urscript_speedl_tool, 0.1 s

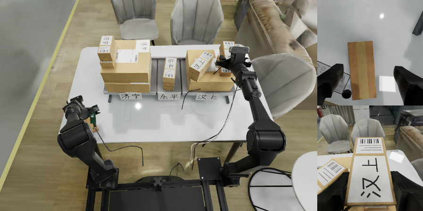R 343 633 633, 2 40 91, 100 2 -3, 60. L -401 879 440, -8 95 31, 92 -4 38, 83. Camera 954, -1 87 50, 100 1 0

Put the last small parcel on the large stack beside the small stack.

speedl(in_tool([-0.006, 0.004, -0.001, -0.01, 0.02, -0.03]), a=5) # right
rq_move(106) # right
speedl(in_tool([0.000, 0.000, 0.000, 0.00, 0.00, 0.00]), a=5) # left
rq_move(0) # left
